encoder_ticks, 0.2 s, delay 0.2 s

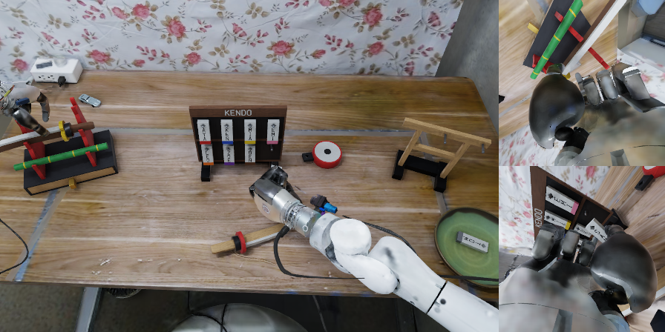R joints -50 -58 -41 -121 -131 9 3, 535 -92 99, 81 -8 -57, -18 -98 -13, 24, tips 32 -142 244, 31 -176 244, 29 -143 144, 51 -138 138, 63 -148 117. L joints 30 50 8 -80 50 -8 -51, 649 469 172, -2 5 -100, 95 30 0, 33, tips -44 148 230, -43 192 230, -14 157 133, 6 160 130, 24 168 117. Camera 32 -28 877, 57 0 -82, -1 -100 0
1481,1390,1581,668,552,2146,2078,24,32,-142,244,31,-176,244,29,-143,144,51,-138,138,63,-148,117,2390,2619,2134,1136,2614,1954,1469,33,-44,148,230,-43,192,230,-14,157,133,6,160,130,24,168,117

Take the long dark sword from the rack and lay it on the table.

1524,1402,1549,734,445,2097,2010,7,32,-142,244,31,-176,244,29,-143,144,51,-138,138,63,-148,117,2390,2619,2134,1136,2614,1954,1469,32,-45,148,230,-43,191,229,-14,157,133,6,160,130,24,168,117
